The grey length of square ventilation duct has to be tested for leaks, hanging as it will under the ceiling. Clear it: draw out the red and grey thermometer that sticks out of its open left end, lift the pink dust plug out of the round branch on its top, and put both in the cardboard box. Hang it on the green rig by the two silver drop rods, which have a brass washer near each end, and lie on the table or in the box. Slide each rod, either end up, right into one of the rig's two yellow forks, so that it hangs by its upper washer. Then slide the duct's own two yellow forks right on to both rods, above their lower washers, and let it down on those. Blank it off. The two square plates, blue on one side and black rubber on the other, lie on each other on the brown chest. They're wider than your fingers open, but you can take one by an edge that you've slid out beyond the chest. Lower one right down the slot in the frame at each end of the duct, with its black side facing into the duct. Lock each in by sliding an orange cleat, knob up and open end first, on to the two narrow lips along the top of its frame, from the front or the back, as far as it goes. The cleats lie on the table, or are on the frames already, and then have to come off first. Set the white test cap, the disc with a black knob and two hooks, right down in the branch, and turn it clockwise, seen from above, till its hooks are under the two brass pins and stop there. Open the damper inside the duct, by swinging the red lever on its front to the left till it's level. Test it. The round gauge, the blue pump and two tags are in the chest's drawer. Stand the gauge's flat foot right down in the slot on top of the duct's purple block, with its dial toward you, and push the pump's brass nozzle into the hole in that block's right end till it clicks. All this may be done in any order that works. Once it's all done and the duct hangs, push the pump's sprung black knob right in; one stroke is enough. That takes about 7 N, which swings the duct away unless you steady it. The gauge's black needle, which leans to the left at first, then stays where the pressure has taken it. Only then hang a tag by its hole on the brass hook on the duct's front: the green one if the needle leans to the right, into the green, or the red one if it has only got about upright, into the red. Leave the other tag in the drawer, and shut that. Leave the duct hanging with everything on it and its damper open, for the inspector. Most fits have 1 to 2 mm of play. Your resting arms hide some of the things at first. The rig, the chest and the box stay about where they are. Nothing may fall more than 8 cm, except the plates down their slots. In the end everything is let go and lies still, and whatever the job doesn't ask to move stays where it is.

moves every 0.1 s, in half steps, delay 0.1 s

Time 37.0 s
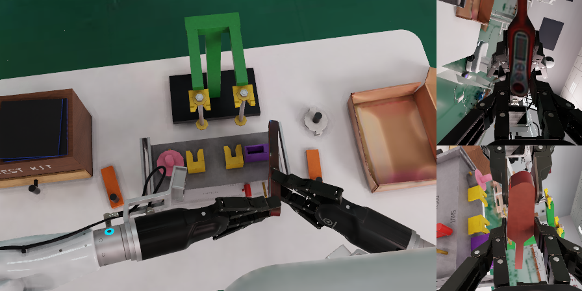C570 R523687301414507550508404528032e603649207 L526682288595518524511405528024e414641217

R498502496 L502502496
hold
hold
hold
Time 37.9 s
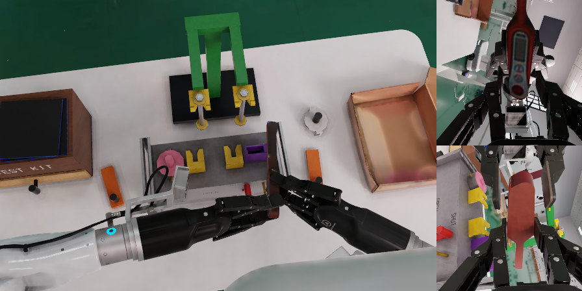C570 R523687300414507550508404528032e603649207 L527682288596518523511405528042e414641218

R504500502
R504500502
R504502502
hold
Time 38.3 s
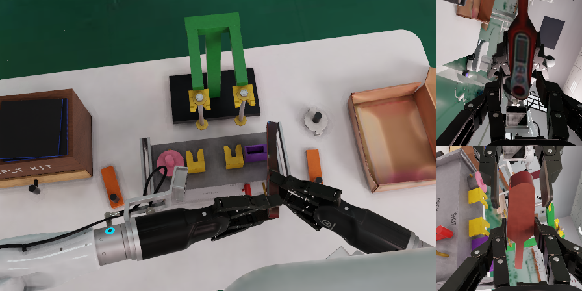C570 R523687300414507550508404528032e603649207 L526682288596518523511405528042e414641218

hold
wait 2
R508502505500500496490 L488498497
R517506510501502492490 L476496494
R540518520500504480490 L449492491
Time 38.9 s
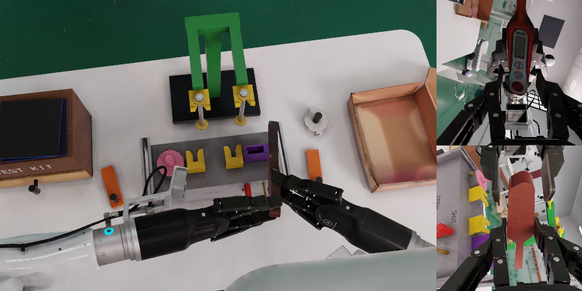C570 R524687302414509550506404527032e606648206 L525681287596518522511405528042e413640217

R558530525497506470490 L427490485
R583540536498508458490 L405492487507500515500
R597548539496506451490 L393492488514502527500
R607548544495504447490 L386490496517504534500
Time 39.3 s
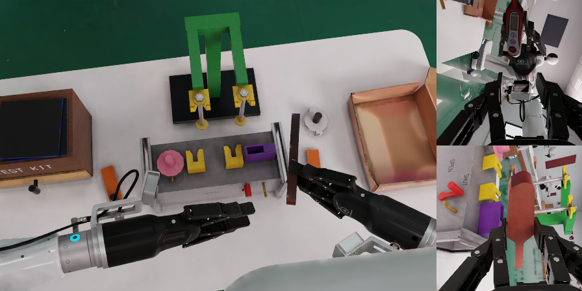C570 R535693307420528553487405530032e613642204 L512679284595522522516405525042e406635215

R608540552497502445490 L388494498517506536500
R609532556499500446490 L408492498515506530500
R609528558499500448490 L426490499512506523500
R607522562497498447490 L450496498507504517500
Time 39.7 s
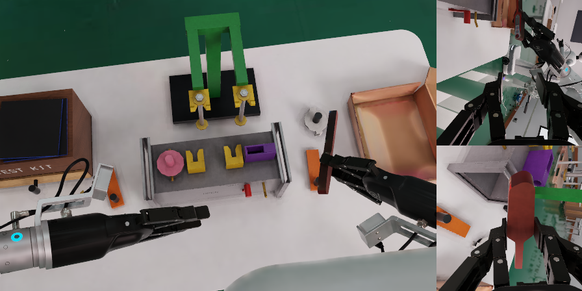C570 R556704314437558551455419536032e623629210 L492678283589539521537408513042e395623211

R603518563497498447490 L470494501505502510500
R596512567499498448490 L486498499
R591514562497498447490 L494500499
R581518558495498445490 L498502498
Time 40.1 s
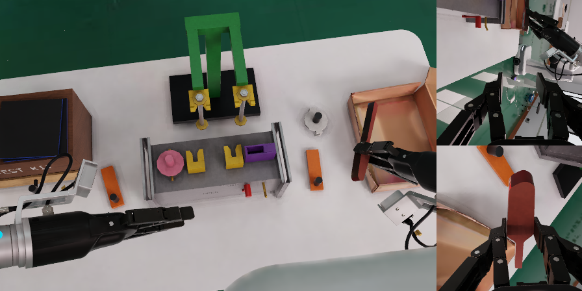C570 R582714324468583545425448542032e622619225 L487677283587544521543410510042e393618211

R573518555495500445490
R564524550495500445490 L498504498
R558532543493502445490 L498504498
R539546534492502455490
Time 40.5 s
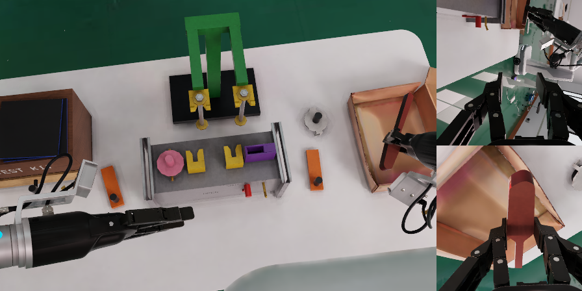C570 R599720330501591541414481546032e613618238 L487677283587544521543410510042e393618211

R518558528495500465490
R499564514498500482490
R484564505498498496490
R488562499
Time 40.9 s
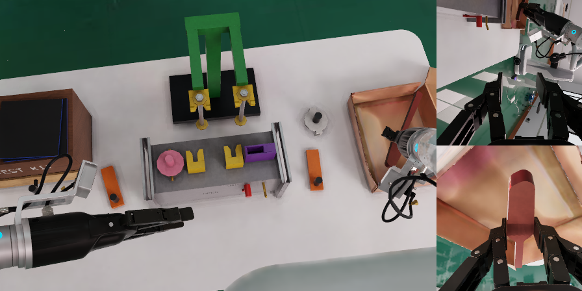C570 R605730335521590538412500548032e599623248 L487677283587544521543410510042e393618211

R496558498
R492546497
R492534497
R494518499
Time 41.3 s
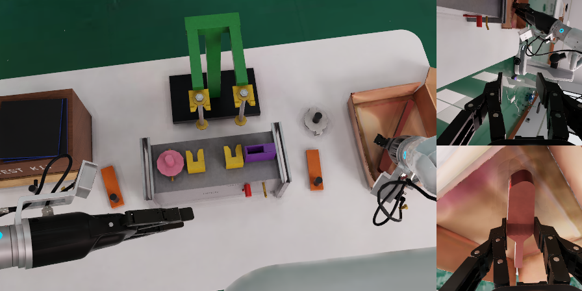C570 R605740335521590537413500548032e594627248 L487677283587544521543410510042e393618211

R496508500
R496502502500498498515
R498502500500498498515
R498502500500498500512
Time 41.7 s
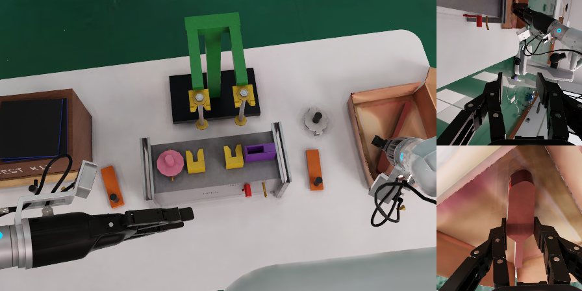C570 R605742335521590537412501548038e593628248 L487677283587544521543410510042e393618211

hold
hold
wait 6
R498488498 L492498499
R497476494 L482498498
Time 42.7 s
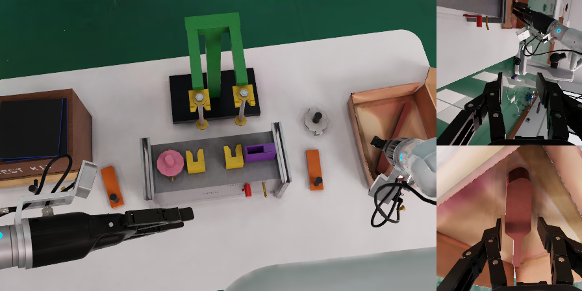C570 R604742335521590537412501547045e594628248 L487677283587545521543410510042e392618211

R491446489500502502493 L462496499
R487420487500504504493 L448494499500496502500
R461408490502512518495 L444494501
R439408488501520532500 L446494499
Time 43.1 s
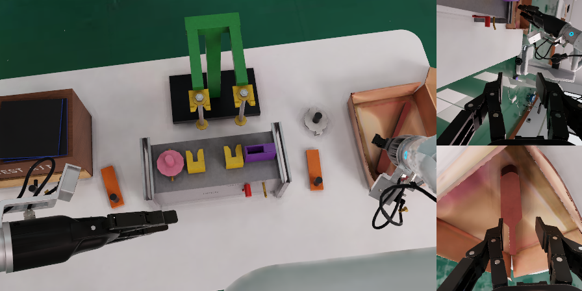C570 R598729331516592536414495551039e599624247 L477677281586546521544411511042e392617211

R423420487499524538500 L464494503500502498500
R415430488497526538500 L482494504500504496500
R403444487495524538500 L500494504
R397448487492524539500 L504494502
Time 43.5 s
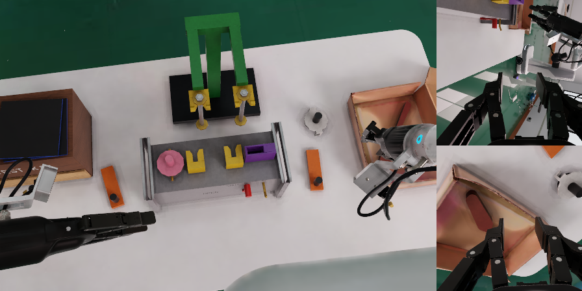C570 R582717328499594533427476564039e603619247 L471677282587545521544411510042e392616213

R393454484490524539500e501478510 L504496502
R389456484491524537500e501480510
R395456487489524535500 Le494486501
R395456485489524535500 Le494484499
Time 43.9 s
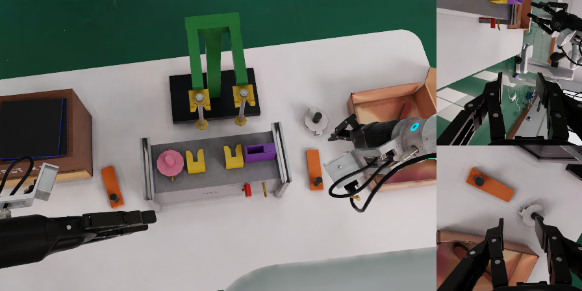C570 R558707323475593528452463580039e602616249 L472677281588544519543410510042e393616214

R387460480485526535500 L495496508
R386466476483524535500
R384468475481522534500e487500507 L500502496
R384470473481522534500e490502505
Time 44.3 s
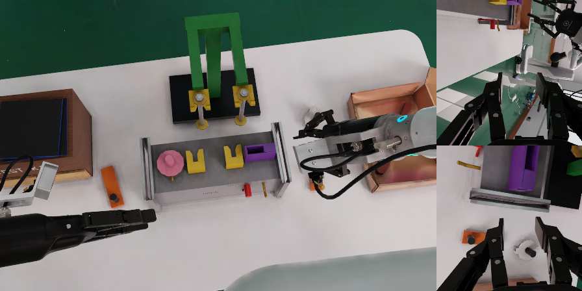C570 R538700320460588524476464590039e600617250 L472677282587545520543410510042e392615215

R386470478481524532500
R382474475481524532500
R378480473477520530500
R376484475475518530500
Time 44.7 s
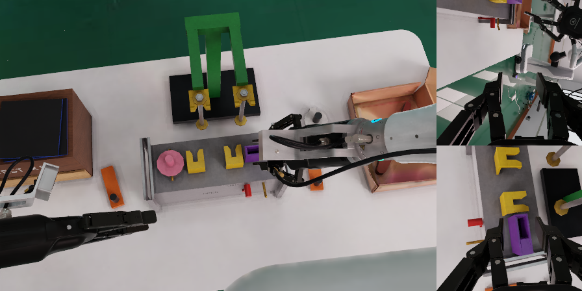C570 R515694315444580521501475597039e597619251 L472677282587544520543410510042e392614215

R377486487475518528500
R378490491476514524500 Le496488500
R396502497480508518500 Le494486499
R409506502487504513500 L498498504
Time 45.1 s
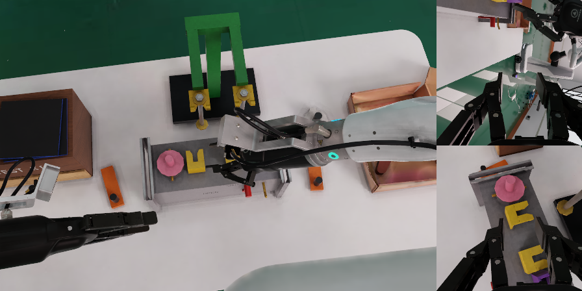C570 R493693314433573516517494598039e587623254 L472677281587544520543410510042e392613215

R439510505493502507500e467496513
R460508502e481494508 L502502498
R484504505
R492498501
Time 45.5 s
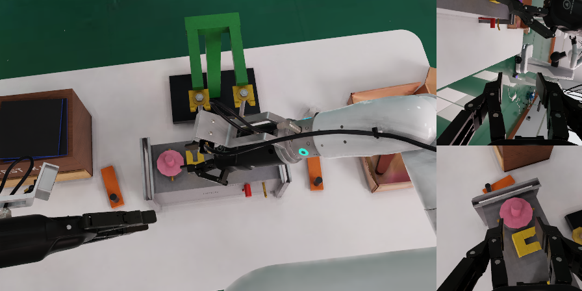C570 R483695314430570514518499598039e580623256 L472677282587544520543410510042e392613215

R496498498
R496498500
hold
hold
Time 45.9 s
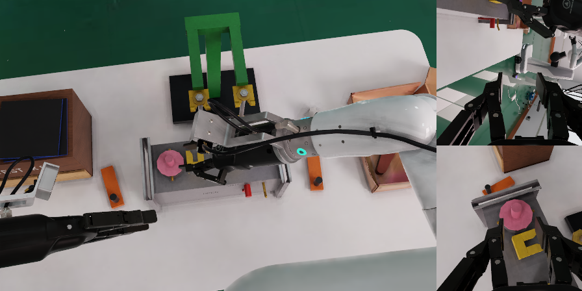C570 R482695314430570514518499598039e580623256 L472677282587544520543410510042e392613215

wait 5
R492508501
R486516503
R476526502498502500500
R470534501
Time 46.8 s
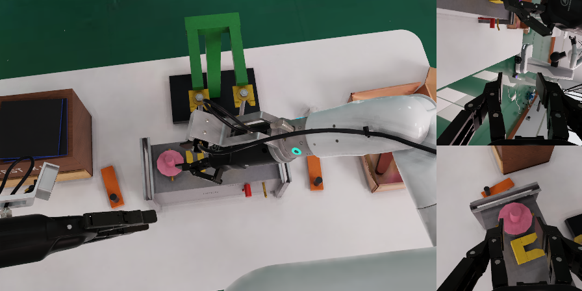C570 R480698316430570514519499598039e577624257 L472677282587544520543410510042e392613215

R468534501
R468530501
R474524500
R480518498e488494505
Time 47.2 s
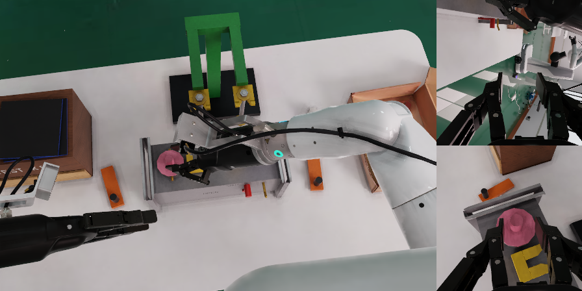C570 R474703316430570514519499598039e572624257 L472677282587544520543410510042e392613215

R490512497e498492504
hold
R500496504500500502461
R502500502500500502461
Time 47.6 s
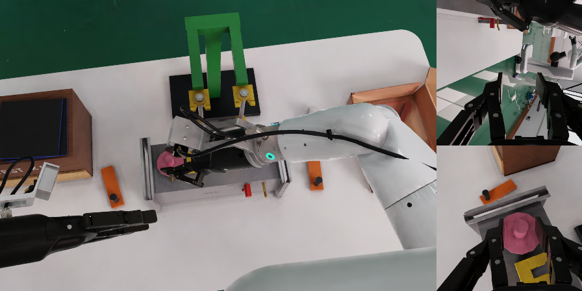C570 R473705316430570514519500598033e570624258 L472677282587544520543410510042e392613215

R502500500500500500474
R500498498500500500484
R500500500500500500484
R502502500500500500484
